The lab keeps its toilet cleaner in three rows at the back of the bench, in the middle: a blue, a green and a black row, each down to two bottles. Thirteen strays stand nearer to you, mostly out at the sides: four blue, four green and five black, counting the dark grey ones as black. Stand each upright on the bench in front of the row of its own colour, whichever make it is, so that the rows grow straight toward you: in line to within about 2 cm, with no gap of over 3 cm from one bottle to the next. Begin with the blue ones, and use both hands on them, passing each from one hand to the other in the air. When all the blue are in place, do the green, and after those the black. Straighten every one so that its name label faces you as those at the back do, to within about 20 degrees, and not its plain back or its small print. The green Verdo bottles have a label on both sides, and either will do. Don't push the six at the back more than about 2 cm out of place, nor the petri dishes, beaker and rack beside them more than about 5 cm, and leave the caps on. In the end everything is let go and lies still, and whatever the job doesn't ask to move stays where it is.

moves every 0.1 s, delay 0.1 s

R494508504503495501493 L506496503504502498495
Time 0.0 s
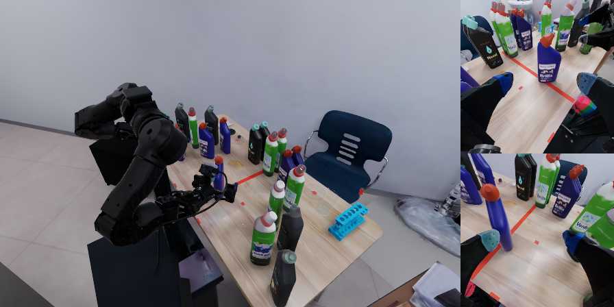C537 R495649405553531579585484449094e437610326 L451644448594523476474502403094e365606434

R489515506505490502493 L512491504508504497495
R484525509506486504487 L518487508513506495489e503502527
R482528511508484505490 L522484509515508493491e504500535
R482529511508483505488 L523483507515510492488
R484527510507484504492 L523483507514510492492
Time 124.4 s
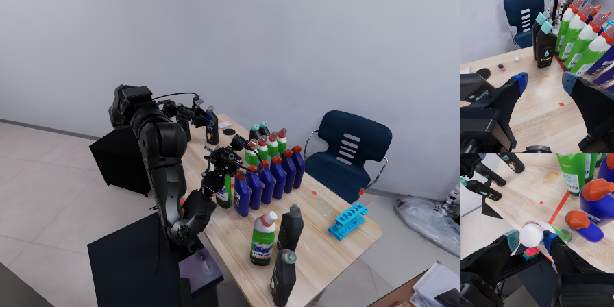C537 R493634416490566574581548468033e472621334 L479633487589542519522499402051e381615462

R506498532501499501490
R516500531500506501490
R519499533500508502490
R520499532501510502490
R522500530500512502490
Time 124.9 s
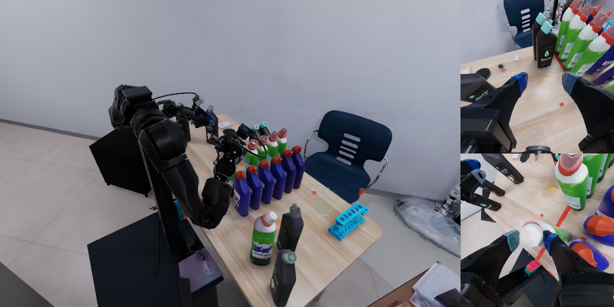C537 R500633431496566575579548462033e483625347 L479633487589542519522499402051e381615462

R521501526500511502490e514500522
R518503524501509501490e512499519
R515506520500508501490
R512507516499507502490
R505510510500504502490
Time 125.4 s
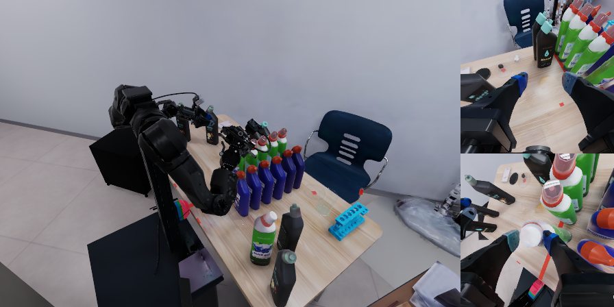C537 R510634441508566575571549449033e488626356 L479633487589542519522499402051e381615462

R501512505
R498515501
R496514501
R497512502
R498511502
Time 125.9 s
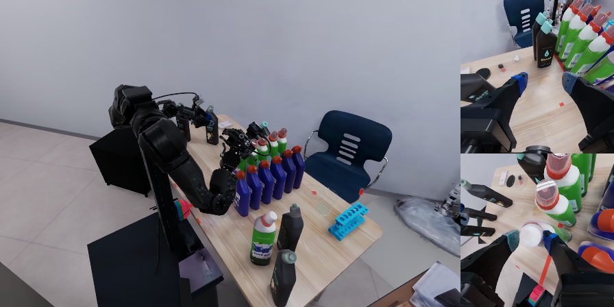C537 R511638442510565575570549448033e487627357 L479633487589542519522499402051e381615462

R497512502
R497512501
R496508502
R496506501
R496506501
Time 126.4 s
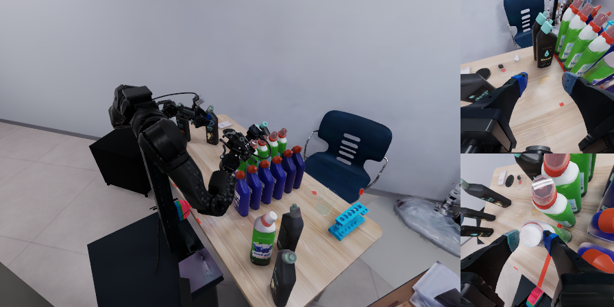C537 R511640442510565576570549448033e485627356 L479633487589542519522499402051e381615462

R496506501
R496506501
R496506501
R497505500
R497504500
R497503500
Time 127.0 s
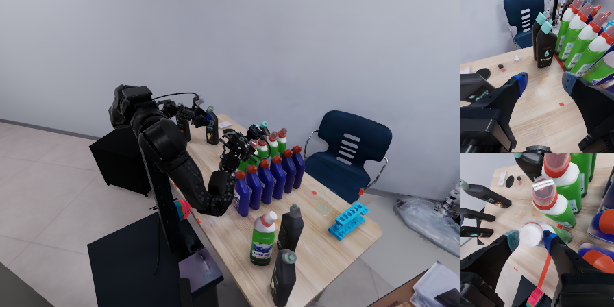C537 R511640443511564576570549449033e485628357 L479633487589542519522499402051e381615462

R498503499
R498503499
R498503499
R498502499
R499502500
R499502499
R499502499
R499502499
R499502499
R499502499
R499502499
hold
R499501499499500500519
R499501500499500500519
R499501500499500500517
R507496501501501497500
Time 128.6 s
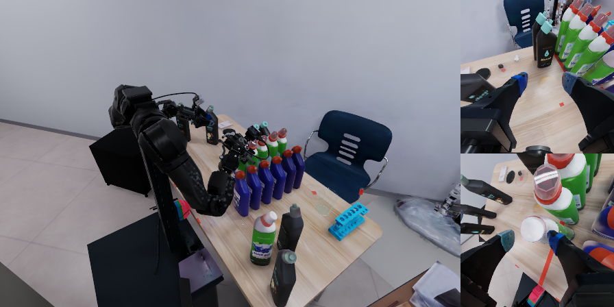C537 R509642443507565575570550449050e485628357 L479633487589542519522499402051e381615462

R506495501501501497500
R504497500
R503497500
R500489490
R499481481
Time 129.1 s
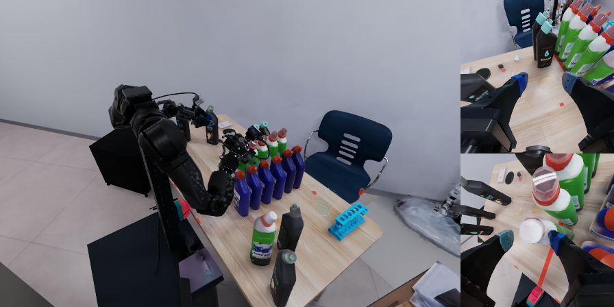C537 R510640442509565575570550449051e484627355 L479633487589542519522499402051e381615462

R498479477502501498500
R495483478503502498500
R490492481508504496500
R488497484512506493500
R483503483512507492500
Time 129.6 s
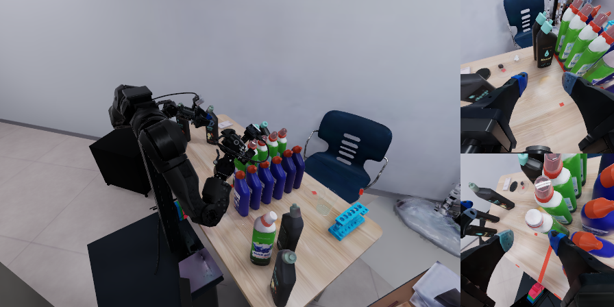C537 R508633432517556581570551450051e477626345 L479633487589542519522499402051e381615462

R483504483513507491500
R483506480514507493500
R484507475513508494500
R485507469513510494500
R486507466513510494500
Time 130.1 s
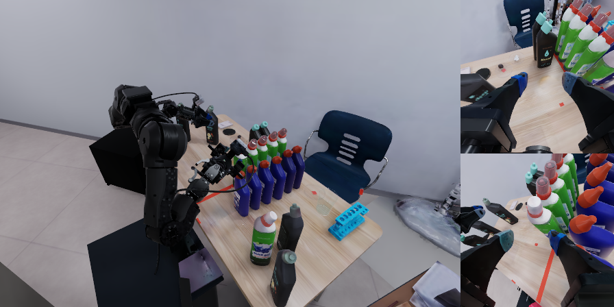C537 R502634422537529588572551453051e454621331 L479633487589542519522499402051e381615462

R487509463512510496500
R490511461511510497500
R493510472507507498500
R494510472506507498505
R494505468509508496505
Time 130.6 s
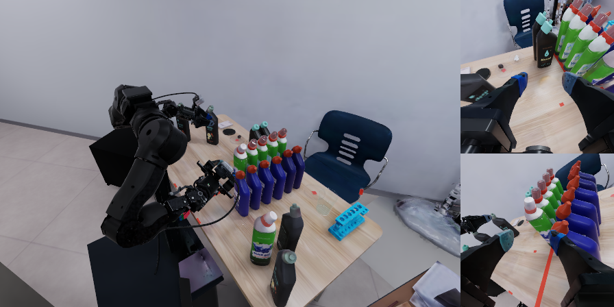C537 R498635407551506586571554454053e437610326 L479633487589542519522499402051e381615462

R495508470507508498500
R496508469506508498500
R497506465508509497500
R497507467507509498500e502491494
R500507467506509499500e508492491
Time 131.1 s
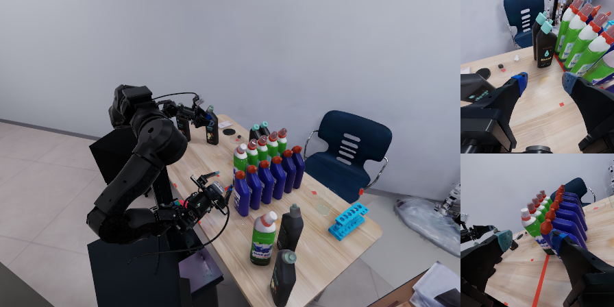C537 R497636391564489576567557452055e432606326 L479633487589542519522499402051e381615462

R499507466506508499500
R500507467506509499500
R505506467505510499500
R510505465504512500500e513496491
R512504464503512500500e518495488
